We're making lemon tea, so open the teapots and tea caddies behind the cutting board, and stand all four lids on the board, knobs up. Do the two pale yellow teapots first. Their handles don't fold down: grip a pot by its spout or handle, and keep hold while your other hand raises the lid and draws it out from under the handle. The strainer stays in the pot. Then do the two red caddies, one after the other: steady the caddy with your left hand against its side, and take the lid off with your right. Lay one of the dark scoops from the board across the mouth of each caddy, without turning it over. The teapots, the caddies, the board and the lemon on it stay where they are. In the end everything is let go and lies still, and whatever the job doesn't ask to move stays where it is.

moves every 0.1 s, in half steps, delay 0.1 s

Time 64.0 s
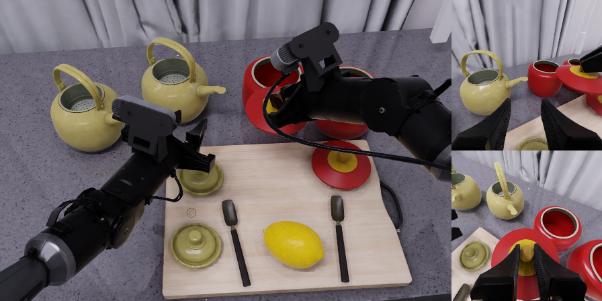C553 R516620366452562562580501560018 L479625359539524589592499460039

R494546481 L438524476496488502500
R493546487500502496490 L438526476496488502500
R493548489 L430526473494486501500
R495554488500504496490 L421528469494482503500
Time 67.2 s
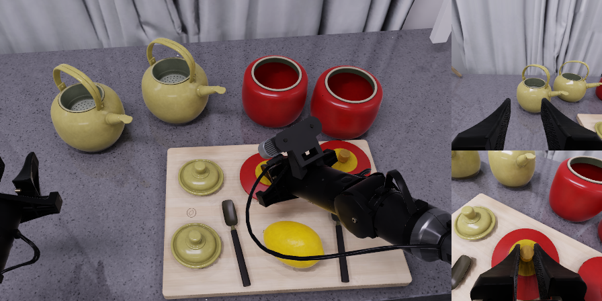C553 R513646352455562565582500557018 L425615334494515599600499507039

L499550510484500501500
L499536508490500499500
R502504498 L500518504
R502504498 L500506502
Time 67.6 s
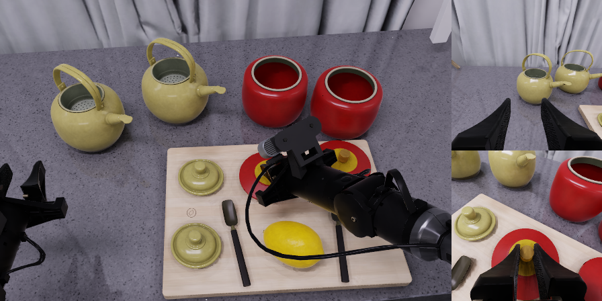C553 R513646352455562564582500557018 L425621334494522597600499507039

hold
L500496500
L500496500
L500496500
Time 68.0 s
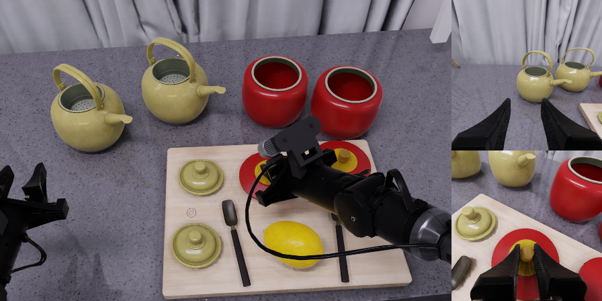C553 R513646352455562564582500557018 L425622334494523597600499507039

L500496500
hold
hold
hold
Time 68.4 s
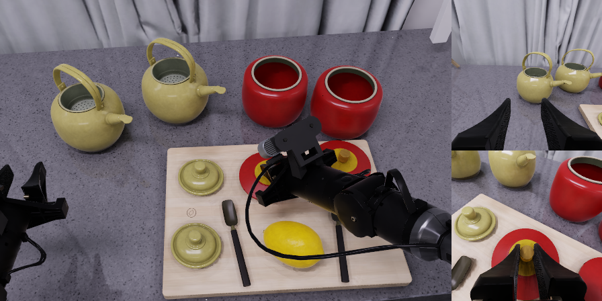C553 R513646352455562564582500557018 L425621335494522597600499507039

hold
R502502500500500498523
R502502500500500498523
R502502500500500498516
hold
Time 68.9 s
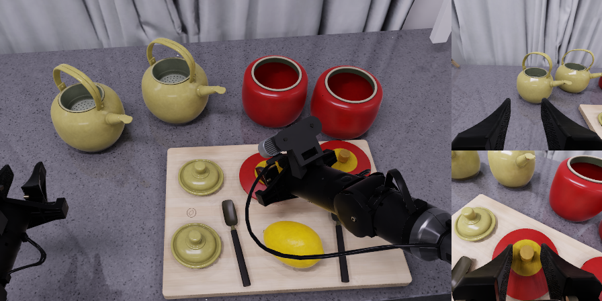C553 R513646352455562565582501557039 L425621334494522597600499507039

hold
hold
hold
R502484496
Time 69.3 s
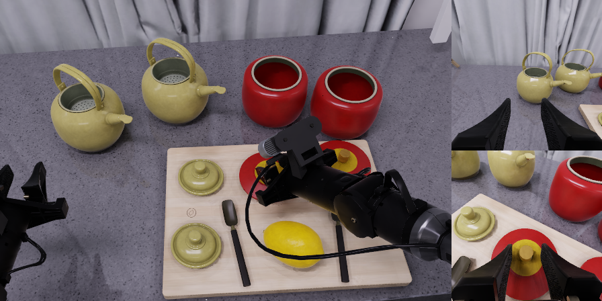C553 R513646352455562565582500557039 L425621334494522597600499507039

R503468494
R509450489500502500500
R513434487
R533438473504510504500
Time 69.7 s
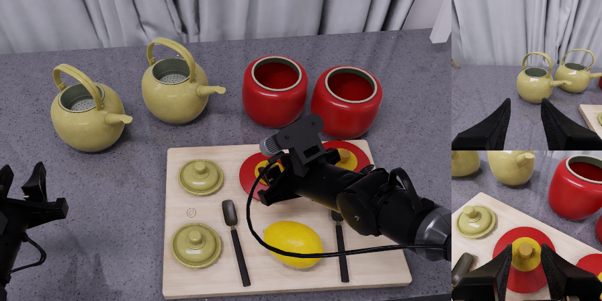C553 R514643351456564564582500557039 L425621334494522597600499507039

R552448463504516504500
R547466466502516504500
R554482463502516500500
R560490455502518500500
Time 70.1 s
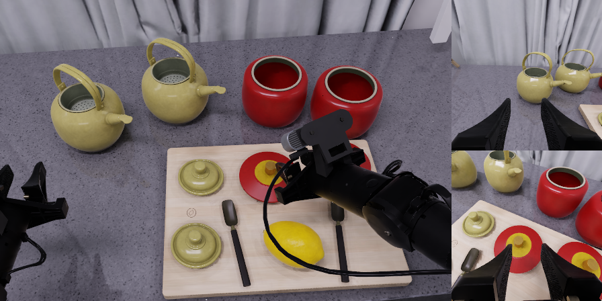C553 R521635346460561568587501550039 L425621334494522597600499507039

R569492448502522500500
R550496462502516500500
R546502460500516500494
R549510450500518498494
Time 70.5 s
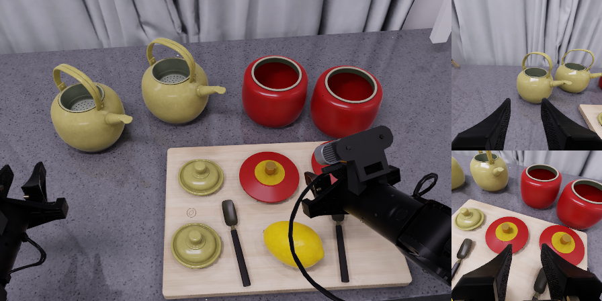C553 R531632339467559574592502540038 L425621334494522597600499507039

R551514448498518498500
R557516447498522496500
R559520445499522494500
R555526443499526494500
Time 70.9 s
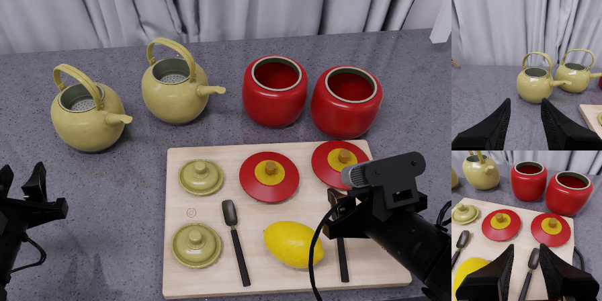C553 R539632330472557577595504531034 L425621334494522597600499507039

R551530444499528492500
R539532451499528490495
R530534459501528488495
R523534468503528486500
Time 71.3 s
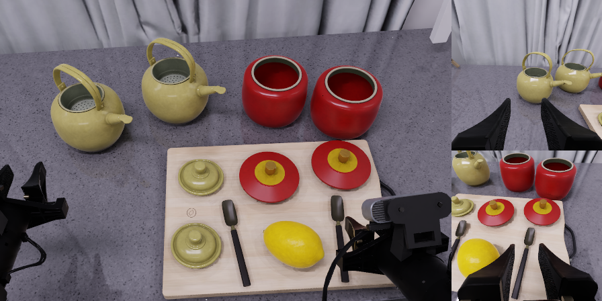C553 R543635320479557579598508520031 L425621334494522597600499507039

R520530476505528484500
R523518492506522482500
R524516498508520479500
R524518500508518477500
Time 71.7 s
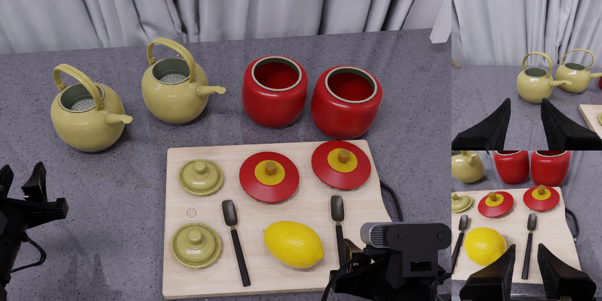C553 R542638313483558579598513511030 L425621334494522597600499507039

R524516502508518477500
R526512504510518477500
R528512507510518475500
R527512509510518475500
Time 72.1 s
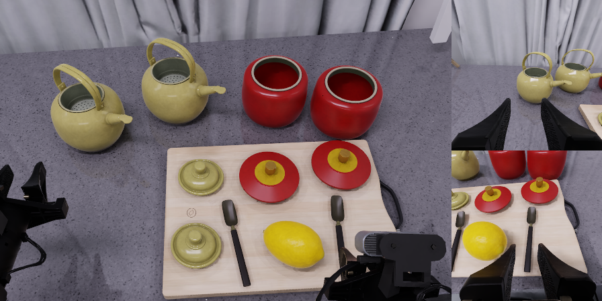C553 R540641311487560579599514506030 L425621334494522597600499507039

R529512513508518475500
R531514515508518475500
R533508515508516475500
R533502517510514475500
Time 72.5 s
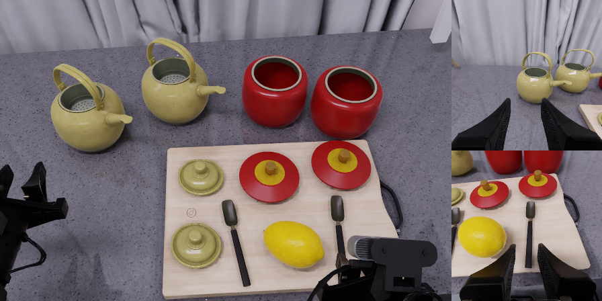C553 R540644310490562578599513502030 L425621334494522597600499507039

R533496517512512475500
R533494517512510475500
R533494517512510475500
R533494517512510475500
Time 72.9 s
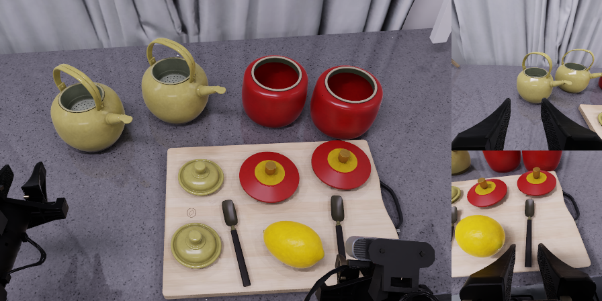C553 R540645310492563578599512501030 L425621334494522597600499507039

R529492515512508479500
R525490512511508485500
R519492508507506491500
R516496505505504494500
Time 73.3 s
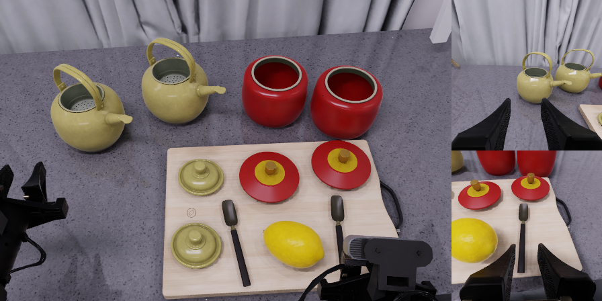C553 R543644312498560580600504499030 L425621334494522597600499507039

R510498501
R506500501
hold
hold
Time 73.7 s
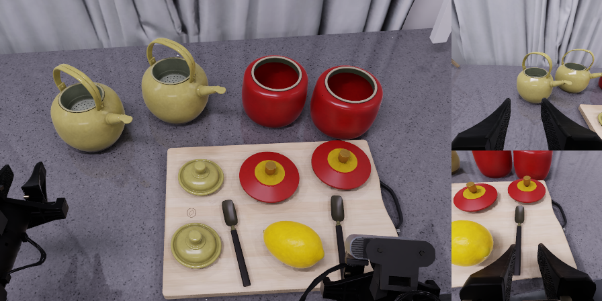C553 R544644312501559581600502497030 L425621334494522597600499507039

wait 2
R492512501496502500500
R484524503494502499500
R480532504492502499500
R478530504492500503500
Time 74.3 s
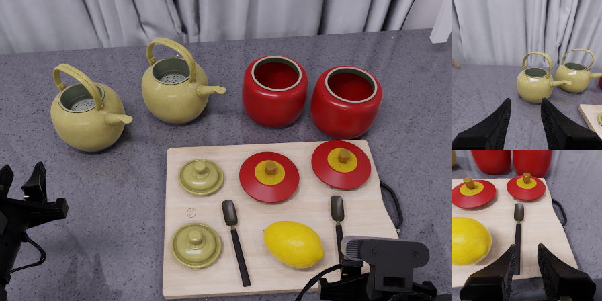C553 R543647312503560580600499497030 L425621334494522597600499507039

R480524504494500503500
R484512505495500506500
R490510503495502506500
R492512501495502506500
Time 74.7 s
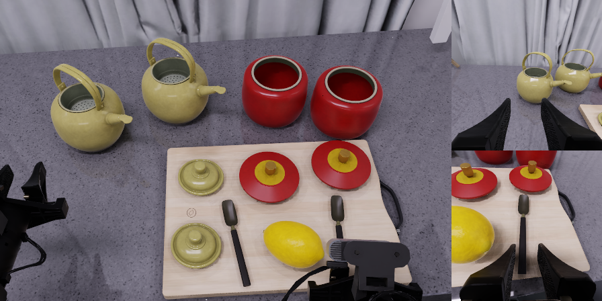C553 R541651313504563578600497497030 L425621334494522597600499507039

R492514501495502506500
R492516501493502505500
R494516501493502505500
R496510500495502506500
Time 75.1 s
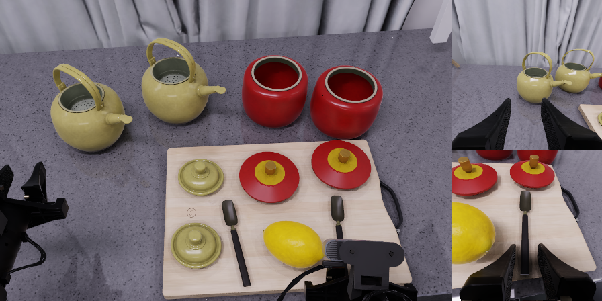C553 R541653313504564577600498497030 L425621334494522597600499507039

R498506498497502506500
hold
hold
hold
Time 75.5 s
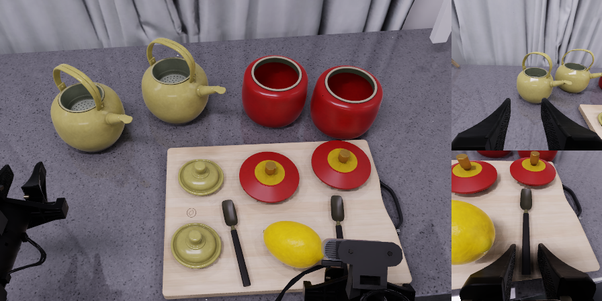C553 R540654313504564576600498497030 L425621334494522597600499507039

hold
hold
hold
hold
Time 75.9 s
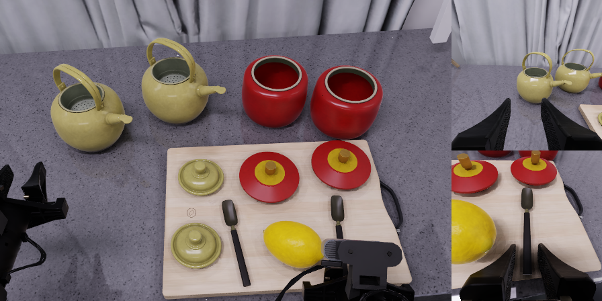C553 R540654313503565576600499497030 L425621334494522597600499507039

hold
R500500500500500502492
R500500500500500502492
R500500500500500502485
R500498500500500500486
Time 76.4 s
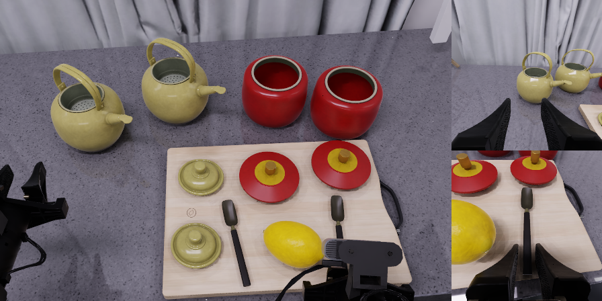C553 R540654313503565576600500497018 L425621334494522597600499507039

R500498500500500500489
R500500500500500500492
R500498500500500500495
R500498500500500500495
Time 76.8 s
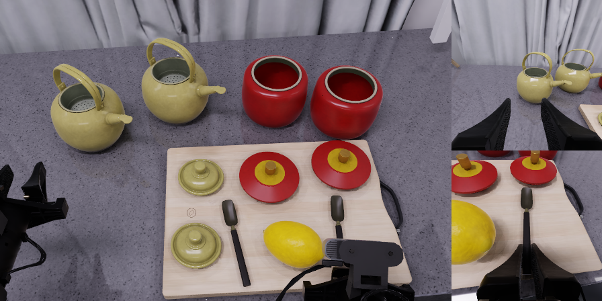C553 R540654313503565576600500496011 L425621334494522597600499507039

R500484500504500498490
R500468500508500499490
R503442508514500499490
R505420516518500498490
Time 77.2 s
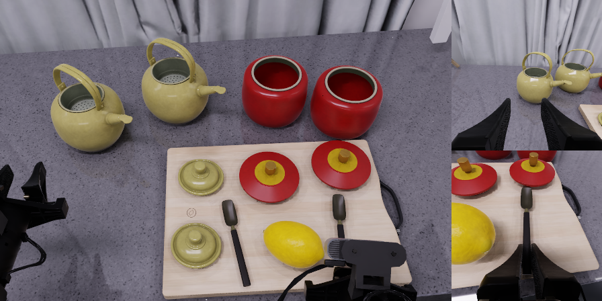C553 R540651313502563578600501496011 L425621334494522597600499507039

R516408550516496497490
R527406581512492497490
R526420591508488497490
R514432588506484497490
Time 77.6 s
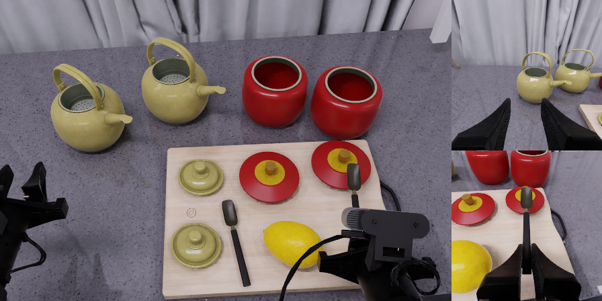C553 R545639321504559581600501495011 L425621334494522597600499507039

R505442581504482498490
R494456560504484500490
R488458561504484502490
R486458569504482504490
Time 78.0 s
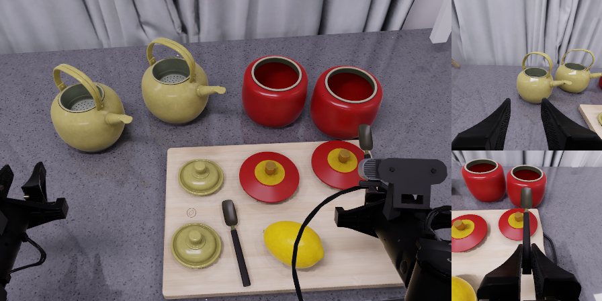C553 R550632333503558582600498498011 L425621334494522597600499507039

R484452583506480505490
R480458566505480507490
R478454566507480507490
R477448574509480509490
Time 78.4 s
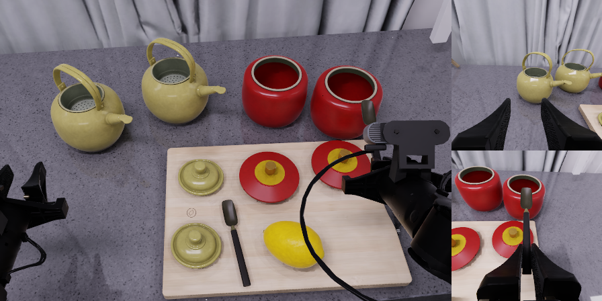C553 R553628344501560580600496501011 L425621334494522597600499507039

R477442578511480509490
R478440584513478511490
R480436589513478511490
R475438570517480514490
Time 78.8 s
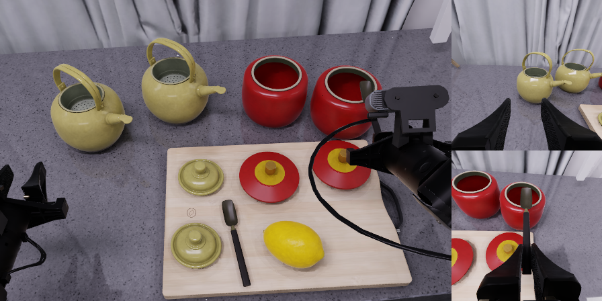C553 R555626354499563578600495505011 L425621334494522597600499507039

R475436570519482514490
R479430574523482514490
R485426581525482514490
R487424579527484515490
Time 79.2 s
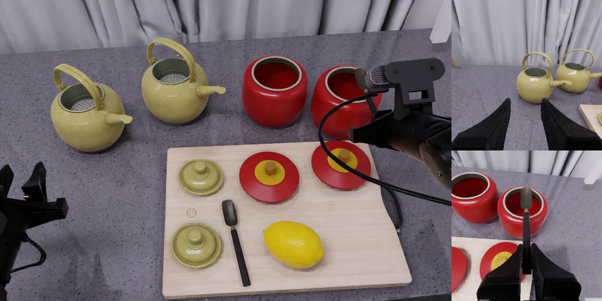C553 R557626364494567574599496513011 L425621334494522597600499507039

R485422573529488515490
R486420569531490515490
R483422553531494515490
R483422549531494515490
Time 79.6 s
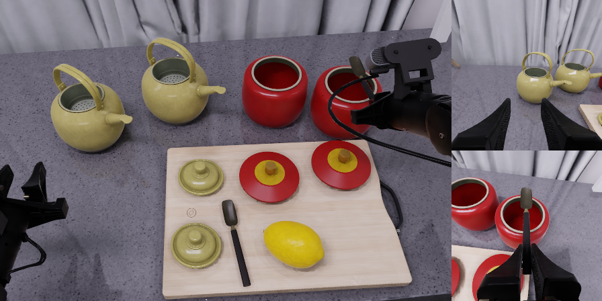C553 R557626371489568573598496518011 L425621334494522597600499507039

R484422547531496515490
R486420545531498513490
R482422541531500515491
R482422539531500515491
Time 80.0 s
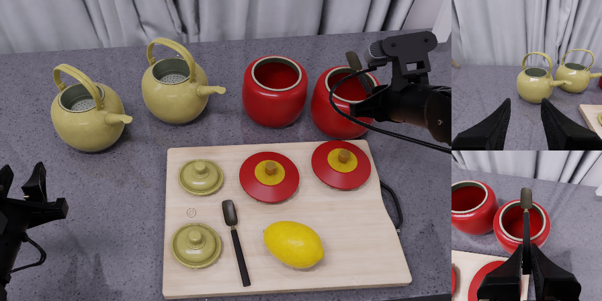C553 R557627375488568573598497519011 L425621334494522597600499507039

R482422539531500515491
R482420541531500515490
R482420541533500513491
R483418535533500513491
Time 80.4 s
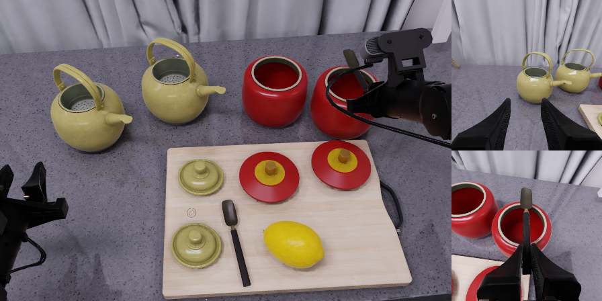C553 R557628377488568572598497519011 L425621334494522597600499507039

R483416529533500515490
R481412526533500515491
R483410527533500515490
R484410525533500515490
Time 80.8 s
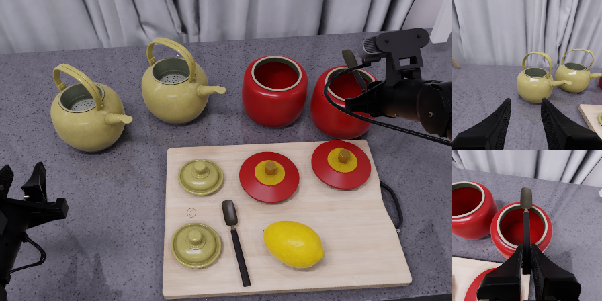C553 R556628378488568572598497519011 L425621334494522597600499507039

R484414525533500513491
R486422521531500513491
R488434517527500511491
R491450513519498508491
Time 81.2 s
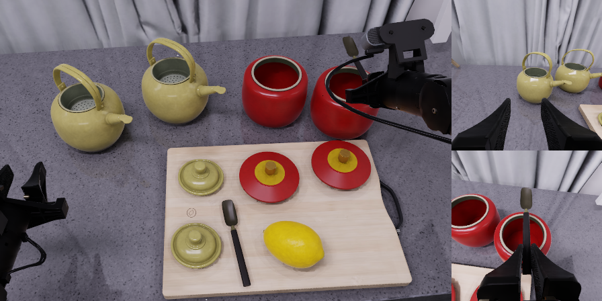C553 R555622380485561578598499519011 L425621334494522597600499507039

R495470510514498503491
R497486506506500501491
R502496504
hold
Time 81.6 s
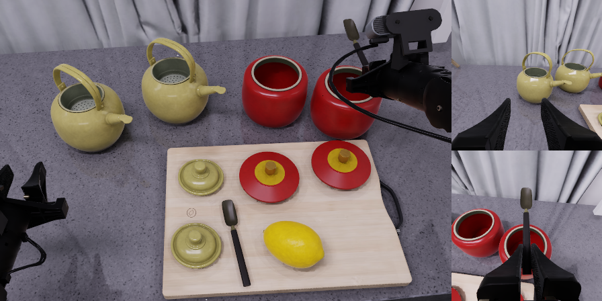C553 R554618381484557581598501519011 L425621334494522597600499507039

hold
hold
R500518502496500498491
R500534502494500497491
